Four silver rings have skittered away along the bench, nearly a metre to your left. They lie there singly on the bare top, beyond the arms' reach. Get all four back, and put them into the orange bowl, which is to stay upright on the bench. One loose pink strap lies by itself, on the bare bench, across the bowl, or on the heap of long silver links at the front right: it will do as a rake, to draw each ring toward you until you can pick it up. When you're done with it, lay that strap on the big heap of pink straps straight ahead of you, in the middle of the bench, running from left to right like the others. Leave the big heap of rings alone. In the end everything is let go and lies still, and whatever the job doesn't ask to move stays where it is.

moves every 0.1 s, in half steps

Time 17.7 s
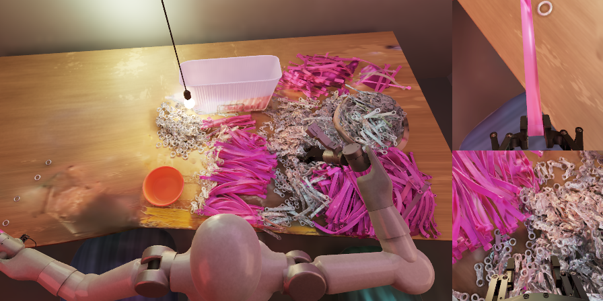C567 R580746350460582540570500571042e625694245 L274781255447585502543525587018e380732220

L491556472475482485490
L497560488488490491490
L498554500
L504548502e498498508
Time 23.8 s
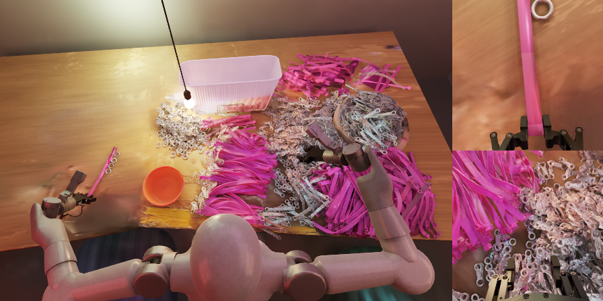C567 R580746350460582540570500571042e625694245 L329796313501591542595512471018e374716224

L536502498500516498490
L526504495498512500490
L512486497498506500490
L502470500
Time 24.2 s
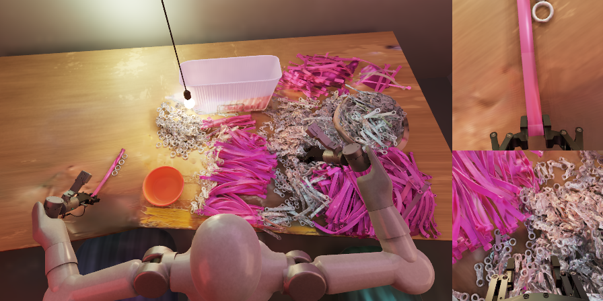C567 R580746350460582540570500571042e625694245 L335794313506591541592511463018e375717222

L494446502
L492428502
L510434502508500498490
L530450499514502495490
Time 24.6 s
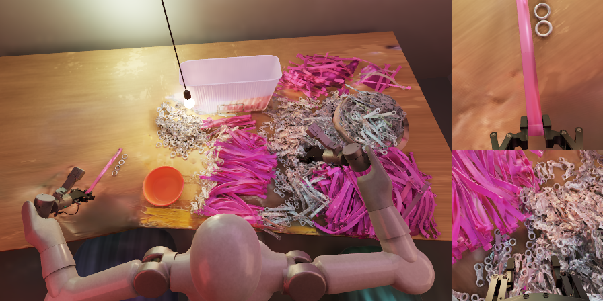C567 R580746350460582540570500571042e625694245 L335782314507590543592511463018e375717221

L563464489523502489490
L583464486529502487490
L581470484527502487490e542536424
L573472488525500489490e539524436
